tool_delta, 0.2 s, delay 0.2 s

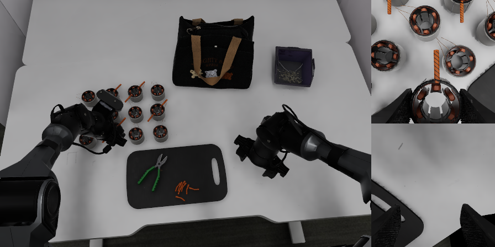R 173 800 269, -2 100 0, 77 2 -63, 62. L -214 811 372, 19 94 29, 81 2 -58, 46. Camera 897, -1 90 44, 100 1 0

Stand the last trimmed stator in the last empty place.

R500500500500500500501 L486480524498501501454
